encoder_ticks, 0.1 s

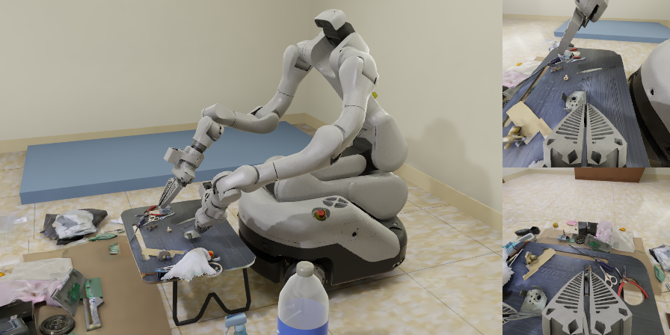R joints -30 -6 -19 -96 41 -71 -34, 639 -79 96, 60 10 -79, 17 -99 0, 10. L joints 15 36 46 -63 -7 6 -65, 538 85 47, 7 -67 -74, -99 -12 1, 2. Base. Camera 958 1651 872, -34 -88 -34, -93 36 0
1703,1974,1832,961,2517,1235,1662,10,2215,2461,2575,1328,1964,2115,1312,2,0,0,2048

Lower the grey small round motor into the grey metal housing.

1681,1937,1807,904,2562,1221,1648,0,2206,2477,2612,1320,1941,2098,1320,0,0,0,2048
